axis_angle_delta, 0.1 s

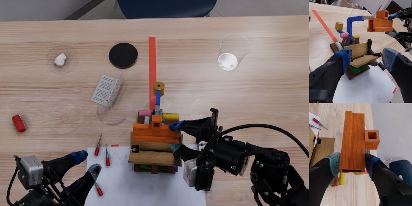R 280 -36 186, 44 84 -33, 67 -6 74, 30. L 231 124 191, 66 -74 -12, -62 -63 47, 42. Camera 125 2 814, 33 -1 -94, -3 -100 0

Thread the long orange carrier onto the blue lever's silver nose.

right position: 0.1 0.0 -0.1; rotation: -0.33 -0.94 -0.03 0.5; gripper: 2.0
left position: -0.2 1.6 -0.1; rotation: 0.44 -0.75 -0.50 10.1; gripper: 4.3
